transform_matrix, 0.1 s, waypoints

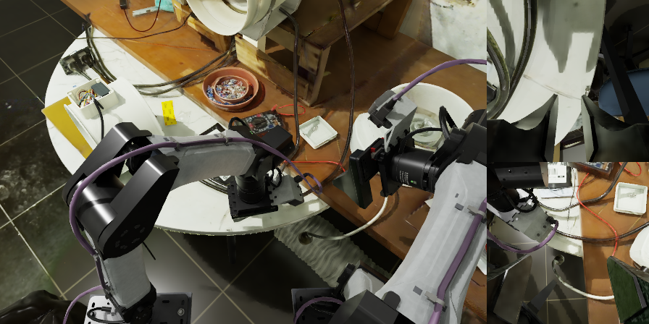R 195 -207 210, 66 56 -51, 65 -76 0, 87. L 206 4 6, 0 -7 -100, -100 -10 1, 25. Camera -118 5 697, 56 -2 -83, -3 -100 0
right matrix: 0.386 0.649 0.656 0.195 0.326 -0.761 0.561 -0.207 0.863 -0.003 -0.505 0.210; gripper: 0.087
left matrix: 0.096 -0.995 0.002 0.206 -0.993 -0.096 -0.074 0.004 0.074 0.005 -0.997 0.006; gripper: 0.025

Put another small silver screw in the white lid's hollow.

right matrix: 0.385 0.648 0.658 0.194 0.323 -0.762 0.561 -0.206 0.865 -0.004 -0.502 0.209
left matrix: 0.058 -0.997 -0.060 0.184 -0.998 -0.055 -0.041 0.019 0.038 0.062 -0.997 0.012; gripper: 0.026
